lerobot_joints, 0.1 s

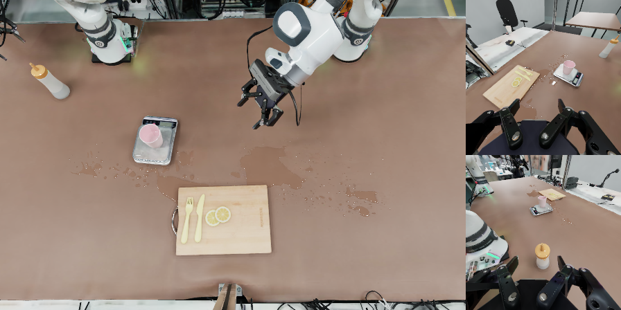R joints -14 -30 -65 -148 9 103 -132, 175 -769 224, 36 62 -70, 87 -49 1, 85. L joints -10 7 -42 -127 -87 178 97, 463 62 257, 37 -63 -68, -86 -51 0, 85. Camera 864 34 1036, -33 -2 -94, 0 100 -2
{"right_j1.pos": -13.9, "right_j2.pos": -30.1, "right_j3.pos": -65.2, "right_j4.pos": -147.9, "right_j5.pos": 8.6, "right_j6.pos": 103.2, "right_j7.pos": -131.8, "right_grip.pos": 100, "left_j1.pos": -10.5, "left_j2.pos": 7.2, "left_j3.pos": -41.6, "left_j4.pos": -127.4, "left_j5.pos": -87.5, "left_j6.pos": 177.6, "left_j7.pos": 97.3, "left_grip.pos": 100}

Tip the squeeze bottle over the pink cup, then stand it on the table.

{"right_j1.pos": -13.3, "right_j2.pos": -29.3, "right_j3.pos": -65.7, "right_j4.pos": -147.6, "right_j5.pos": 8.6, "right_j6.pos": 103.3, "right_j7.pos": -131.9, "right_grip.pos": 100, "left_j1.pos": -10.6, "left_j2.pos": 7.9, "left_j3.pos": -41.6, "left_j4.pos": -126.7, "left_j5.pos": -87.3, "left_j6.pos": 177.9, "left_j7.pos": 97.3, "left_grip.pos": 100}
